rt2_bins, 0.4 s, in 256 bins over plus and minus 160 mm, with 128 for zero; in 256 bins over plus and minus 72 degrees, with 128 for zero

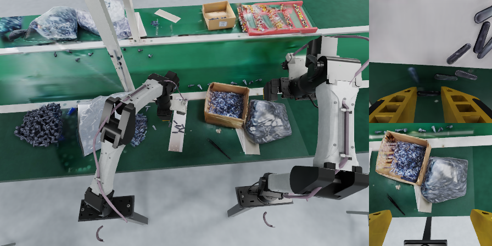R 274 -356 309, 43 2 -90, -2 -100 -3, 94. L 405 61 21, 2 -1 -100, -100 9 -2, 28. Camera -122 -8 871, 49 -1 -87, -7 -100 -3

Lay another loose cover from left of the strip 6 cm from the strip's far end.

0 128 128 128 128 128 128 0 147 110 133 117 126 185 208
